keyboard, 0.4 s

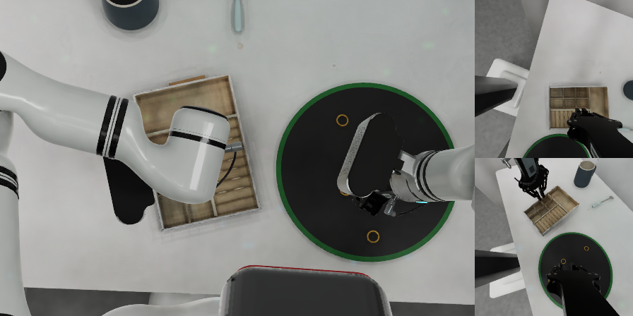R 179 962 157, -24 96 12, 44 0 90, 24. L -71 958 188, -3 99 14, -22 -14 97, 10. Camera 1067, 0 98 20, 100 0 0

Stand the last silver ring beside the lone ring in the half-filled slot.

esc
